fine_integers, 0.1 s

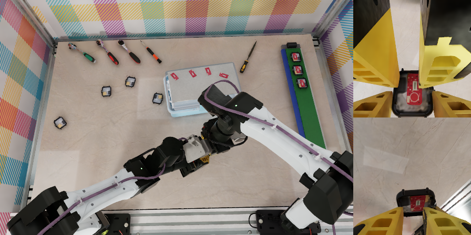R 225 -54 131, -16 26 -95, -93 -37 6, 18. L 212 -34 118, 33 -79 -52, -92 -39 1, 37. Camera 28 38 902, 36 1 -93, -2 -100 -2
22516,-5430,13142,-24653,16922,4266,1832,21225,-3380,11762,19553,-12923,10951,3666

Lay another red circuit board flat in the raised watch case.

21865,-5634,13535,-24802,16969,5145,392,21142,-3287,11576,19566,-12956,10913,0
